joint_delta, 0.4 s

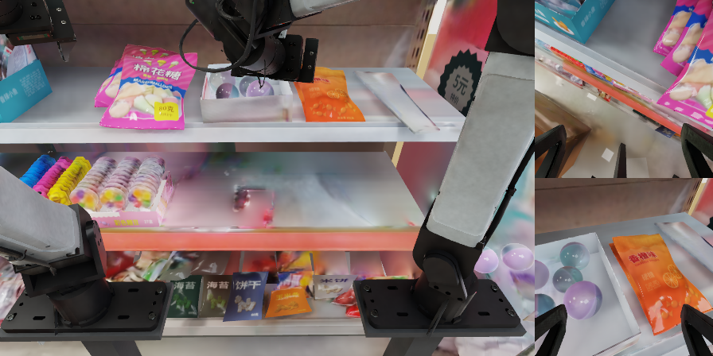R joints 53 92 74 -37 61 49, 341 -35 419, 87 -31 -39, -32 -95 3, 97. L joints 20 57 75 -71 -6 -8, 215 338 465, 53 30 -79, 50 -87 0, 98. Camera -249 2 598, 80 -2 -60, -1 -100 1

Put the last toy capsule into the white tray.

R472323396423332427501 L500500500500500500501
